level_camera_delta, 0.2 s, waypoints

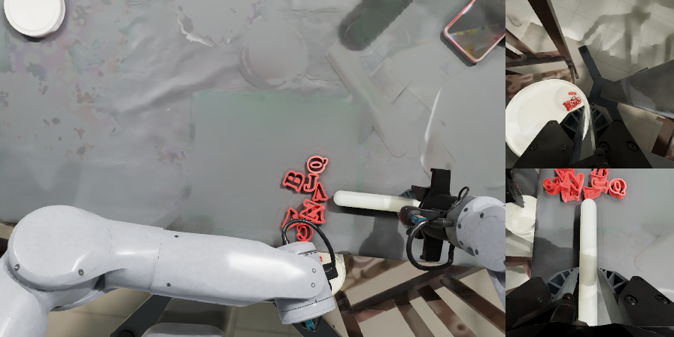R 218 793 -134, -32 95 2, 10 1 100, 26. L 39 860 -286, 5 95 -30, -95 -5 -31, 5. Camera 819, -5 99 -9, 100 5 0

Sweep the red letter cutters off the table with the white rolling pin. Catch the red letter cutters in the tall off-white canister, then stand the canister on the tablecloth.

R492500526501499500474 L500500500500500500495
